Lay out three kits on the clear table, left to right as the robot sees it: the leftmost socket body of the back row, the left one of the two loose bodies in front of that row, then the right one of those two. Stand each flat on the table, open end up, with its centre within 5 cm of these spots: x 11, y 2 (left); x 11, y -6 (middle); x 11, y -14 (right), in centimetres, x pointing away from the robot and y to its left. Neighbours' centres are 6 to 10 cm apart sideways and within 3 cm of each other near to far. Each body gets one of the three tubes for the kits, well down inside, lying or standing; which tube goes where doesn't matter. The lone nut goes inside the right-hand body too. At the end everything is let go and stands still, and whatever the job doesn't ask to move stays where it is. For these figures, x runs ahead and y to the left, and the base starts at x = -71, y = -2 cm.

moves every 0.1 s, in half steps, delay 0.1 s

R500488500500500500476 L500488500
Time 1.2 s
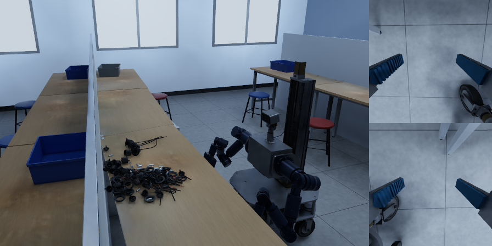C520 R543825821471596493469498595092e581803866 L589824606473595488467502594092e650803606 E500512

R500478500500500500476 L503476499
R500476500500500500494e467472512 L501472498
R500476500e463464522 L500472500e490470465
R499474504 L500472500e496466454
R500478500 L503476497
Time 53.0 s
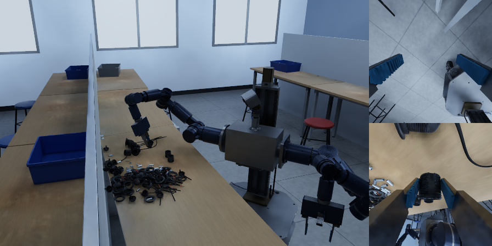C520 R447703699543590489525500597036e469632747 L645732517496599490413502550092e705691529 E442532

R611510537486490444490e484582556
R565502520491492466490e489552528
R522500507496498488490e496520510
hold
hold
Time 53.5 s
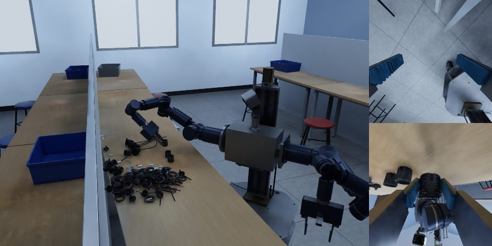C520 R467705708571568484521500598036e466648760 L644732517496599490414502550092e705691528 E442532

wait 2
R500512500
R498524500
R496526500
R496526500e490532510
R498520500e490532510
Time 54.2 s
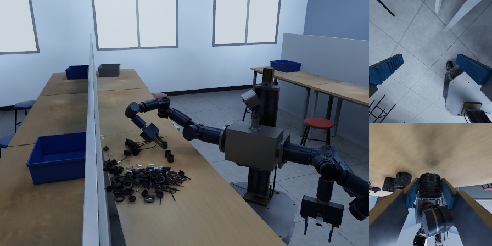C520 R467710708572568484522500598036e465650760 L644732517496599490414502550092e705691528 E442532

R498520500
R500524500
R500516500
R500506500
R500502500500498500515e496514504
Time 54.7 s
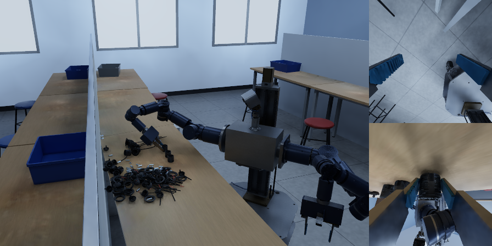C520 R466715708572568484522500598036e463656762 L644732517496599490414502550092e705691528 E442532

R498500500500498500515e496512504
hold
hold
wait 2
R500488500
R500476500
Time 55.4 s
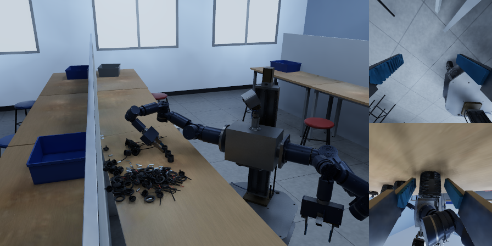C520 R466715708572568485520500598050e463657762 L644732517496599490414502550092e705691528 E442532

R500472500
R500472500
R500472500
R500472500e502494500
R500478500e502498502
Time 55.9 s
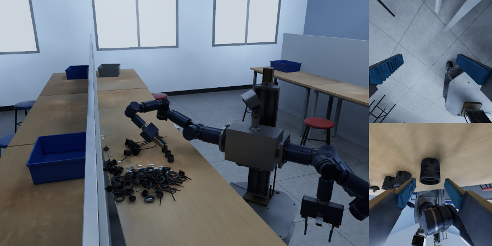C520 R466708708572568485520500598050e464653761 L644732517496599490414502550092e705691528 E442532

R498480498506504504500
R496476496512510508500
R494476494518514510468
R492478492522518515468
R496488494512510508486e510480496
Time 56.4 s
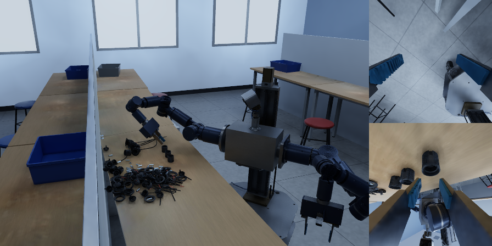C520 R465702707566574487529491595027e466646760 L644732517496599490414502550092e705691528 E442532

R500496498e498504502
hold
hold
hold
R494498498504504502500e502490496
R478494493514514508500e508468482
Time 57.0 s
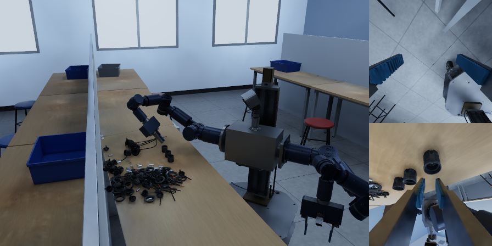C520 R465701706564576487532489594019e468643758 L644732517496599490414502550092e705691528 E442532

R460490487526524519500e513442460
R440486481537532527500e518420436
R425482470543536535500e520408406
R413480454545536541500e523408378
R407480436547532547500e521418352
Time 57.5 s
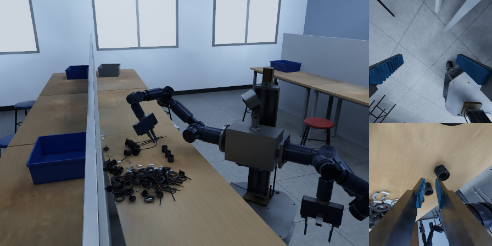C520 R450697700541591498562474574019e472626741 L644732517496599490414502551092e704691528 E442532

R408484418545524551500e524436332
R414494396539516553500e526458323
R429506378533508551500e528484321
R447520371527500545500e530506331
R467532371521496536500e529522351
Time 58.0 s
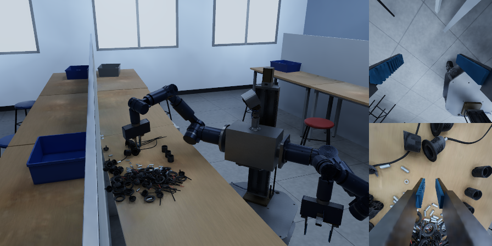C520 R427696673497596528584487552019e479614698 L644732517496599490414502551092e705691528 E442532

R483538384513492528500e527530377
R494536412510492518500e524528413
R501524448506494510500e513518450
R503510480e506506484
hold
